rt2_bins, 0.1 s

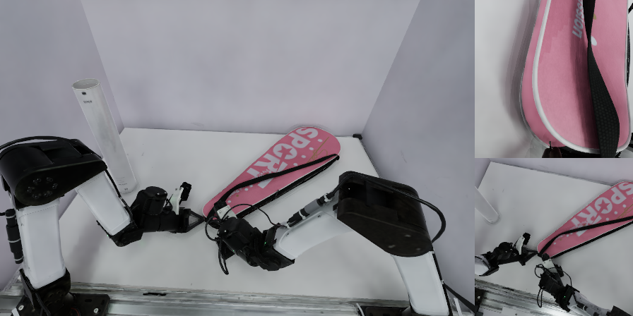R 229 47 18, 66 46 -60, -58 82 -1, 15. L 266 124 22, 43 -74 -52, -42 -67 61, 0. Camera -174 7 670, 75 1 -66, 3 -100 2

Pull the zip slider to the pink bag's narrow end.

0 128 128 128 128 128 128 174 128 128 128 128 128 128 255
